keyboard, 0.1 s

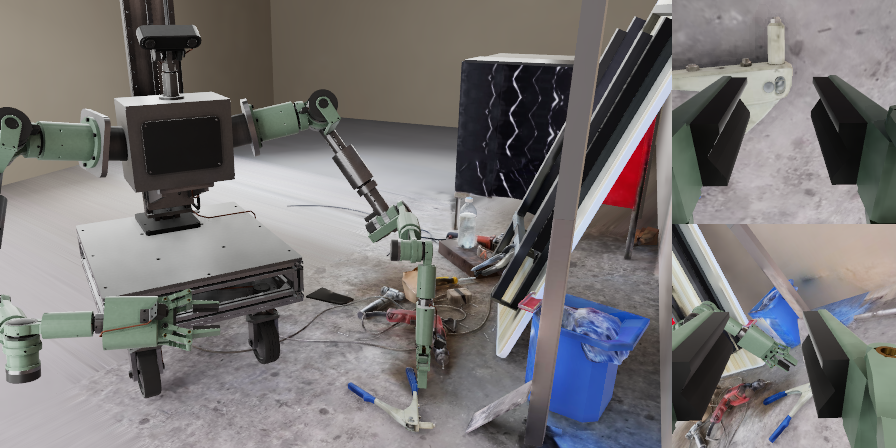R -235 557 999, 97 8 24, 15 60 -79, 37. L 221 895 1288, -4 96 -28, -12 -28 -95, 32. Base. Camera 1028, 0 34 94, 100 0 0

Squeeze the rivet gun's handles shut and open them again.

L> a4 r22 w8 z2
